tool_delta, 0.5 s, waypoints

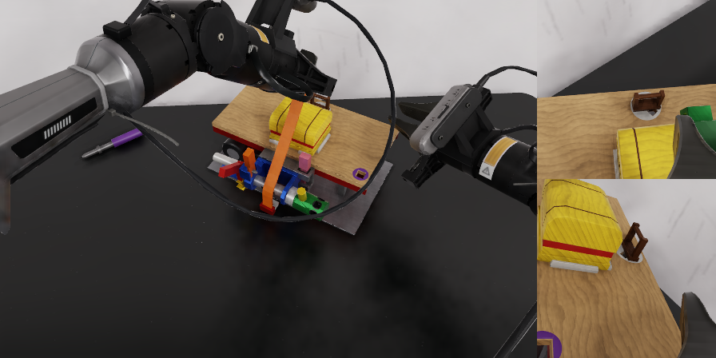R 165 417 435, -56 24 79, 66 -45 61, 16. L 34 362 456, 49 66 57, 79 -6 -61, 23. Camera 567, -2 78 62, 100 3 0

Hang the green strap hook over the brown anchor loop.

R500500500500500500501 L495487557501490497477
